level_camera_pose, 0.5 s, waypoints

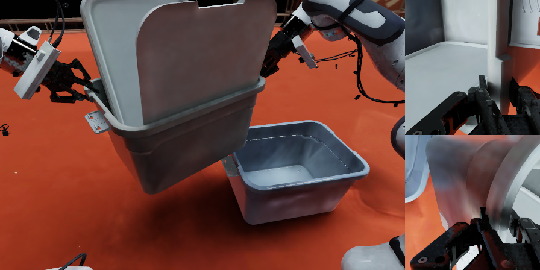R 165 314 752, -64 76 -12, -64 -62 -46, 28. L -331 314 628, 57 72 40, -58 69 -43, 28. Camera 885, 0 59 80, 100 0 0
R541579438436576488436438454028 L417578407557572540442569457028

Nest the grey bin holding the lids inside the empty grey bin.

R588578431434575498431438463000 L460578419561572532436569466000
